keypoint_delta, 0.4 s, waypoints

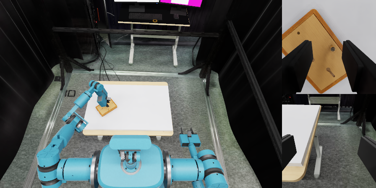R 398 1301 563, 0 37 93, 100 1 0, 72. L -262 1324 811, 26 97 0, 1 0 -100, 34. Camera 1433, 2 82 57, 100 -3 0

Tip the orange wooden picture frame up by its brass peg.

R500498501500499500500499500 L495519493500500505501500496
